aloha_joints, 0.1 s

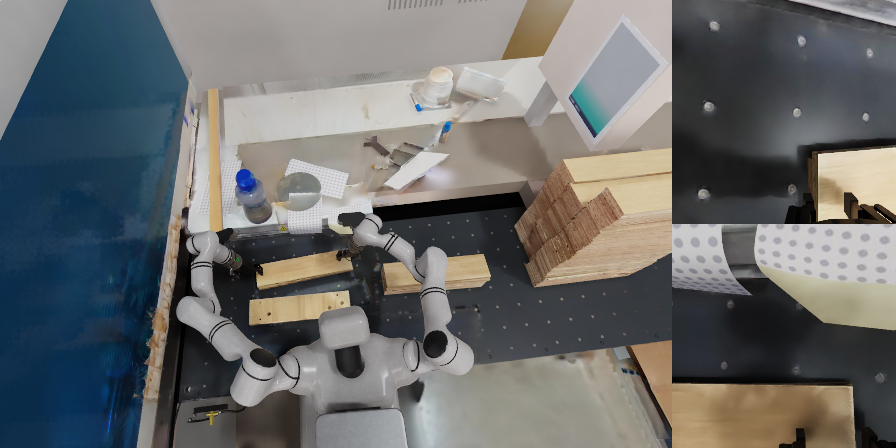R joints 71 98 -114 -59 -115 -83 222, 428 -41 41, 12 20 -97, 10 -98 -19, 51. L joints -49 -76 100 40 101 93 -180, 400 312 40, 2 -29 -96, 8 -95 29, 32. Camera -109 29 1288, 49 -3 -87, -11 -99 -2
[-0.861, -1.318, 1.743, 0.701, 1.759, 1.617, -3.138, 0.52, 1.236, 1.714, -1.984, -1.026, -2.005, -1.455, 3.883, 0.83]

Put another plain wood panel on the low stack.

[-0.858, -1.334, 1.747, 0.703, 1.765, 1.604, -3.145, 0.50, 1.238, 1.733, -1.993, -1.007, -2.017, -1.442, 3.885, 0.80]
